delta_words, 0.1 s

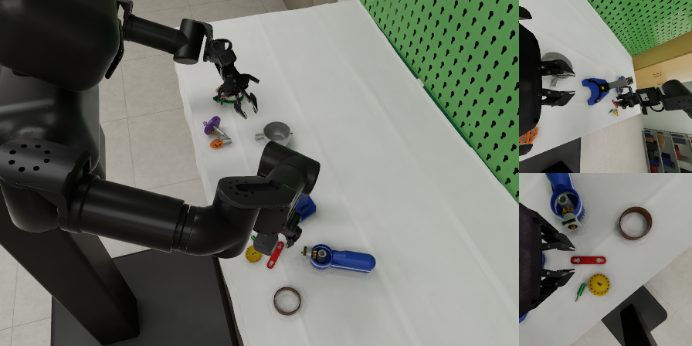R 62 1014 559, 0 100 0, -90 0 44, 37. L -28 903 939, 47 52 -71, -88 21 -43, 30. Camera 1050, 0 79 61, 100 0 0

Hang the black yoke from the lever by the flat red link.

R left 2 down 20 near 1 tipaway 0 open 1 L right 0 open 1
